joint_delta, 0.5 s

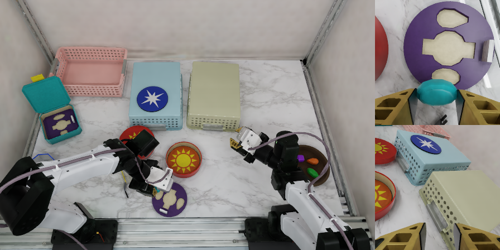R joints 7 51 13 16 -37 -40, 269 -176 157, 68 67 -29, 72 -54 43, 27. L joints -43 80 42 -40 21 63, 135 82 61, -12 -41 -91, -94 34 -3, 36. Camera -170 -2 969, 51 -2 -86, -1 -100 1

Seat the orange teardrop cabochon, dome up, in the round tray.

R418403542208605731499 L495506484525495507464
